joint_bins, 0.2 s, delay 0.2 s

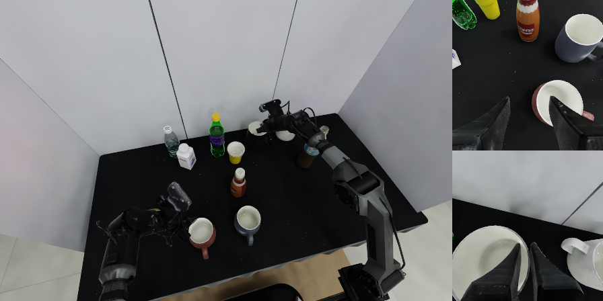R joints 15 132 -124 1 45 -2, 596 -162 128, 64 16 -75, 26 -97 1, 11. L joints 0 76 -57 -35 60 79, 288 200 149, 26 -49 -83, -90 -44 -2, 47. Camera 85 127 758, 55 -13 -82, -23 -97 0

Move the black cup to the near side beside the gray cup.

133 107 154 109 126 155 0 123 136 114 140 128 103 129
